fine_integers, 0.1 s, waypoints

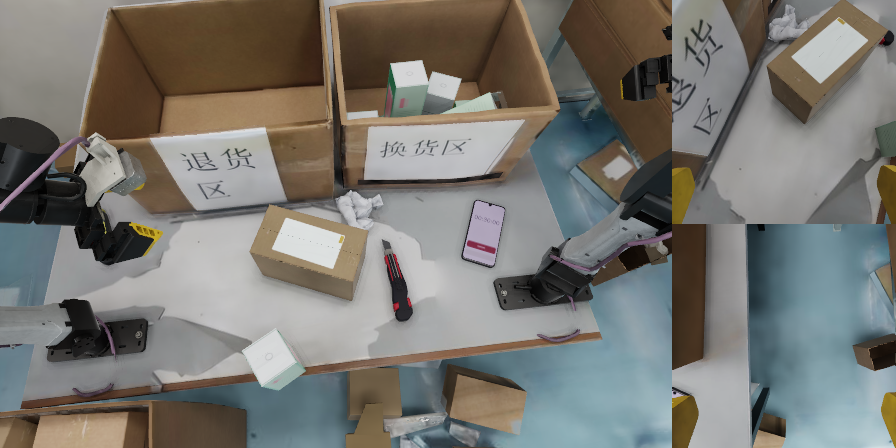R 276 -653 299, 47 -1 -88, -1 -100 1, 94. L 107 243 342, 25 -62 -75, -93 -38 1, 94. Camera -205 -24 865, 44 -3 -90, -11 -99 -2
27570,-65323,29866,30391,-161,7512,9440,10717,24296,34206,21709,-14546,8181,9440

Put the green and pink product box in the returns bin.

27567,-65319,29866,30392,-161,7511,9440,7519,22631,34206,20445,-15551,8095,9440
